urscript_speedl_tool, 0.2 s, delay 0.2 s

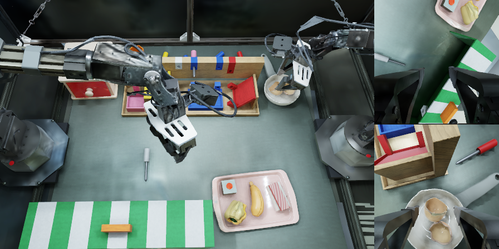R 296 706 506, -39 92 10, 25 0 97, 53. L -26 573 213, 15 93 -32, 53 -35 -77, 34. Camera 770, 0 90 44, 100 -1 0

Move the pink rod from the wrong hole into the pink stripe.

speedl(in_tool([-0.004, -0.001, 0.001, 0.00, 0.00, 0.00]), a=5) # right
rq_move(43) # right
speedl(in_tool([0.241, -0.137, -0.098, -0.47, 0.29, -0.62]), a=5) # left
rq_move(116) # left
